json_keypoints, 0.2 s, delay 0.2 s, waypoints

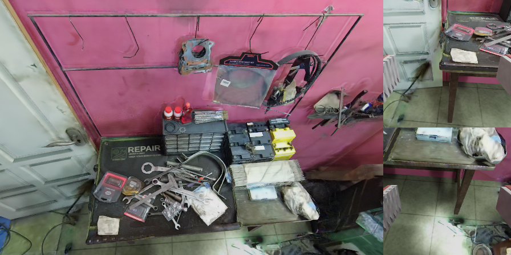R 368 -417 187, 80 -3 -60, -1 -100 3, 70. L 443 400 194, 94 -1 -34, 0 -100 2, 70. Base. Camera 463 79 1045, 54 -15 -83, -17 -98 6
{"right": {"points": [271.9, -414.1, 259.4, 368.1, -372.2, 185.9, 367.1, -462.2, 188.4]}, "left": {"points": [329.7, 401.4, 234.8, 442.4, 355.3, 194.8, 442.7, 445.3, 193.3]}, "base": [0.0, 0.0, 0.000]}

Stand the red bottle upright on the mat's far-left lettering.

{"right": {"points": [272.0, -414.1, 259.2, 368.2, -372.3, 185.7, 367.2, -462.2, 188.2]}, "base": [30.0, -2.5, -0.004]}
